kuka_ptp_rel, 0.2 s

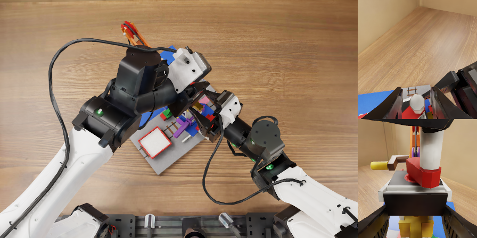R joints 31 71 18 50 -16 -1, 290 -21 221, 69 73 -6, 73 -69 0, 54. L joints -33 76 67 -23 22 15, 307 -20 306, 47 -75 -48, -85 -52 -2, 27. Camera 29 21 890, 31 1 -95, -1 -100 -1

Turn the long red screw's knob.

R: GRIP(48.5)
L: PTP_REL {A1 -0.04, A2 0.04, A3 -0.13, A4 0.20, A5 -0.02, A6 -0.04}
L: GRIP(26.8)
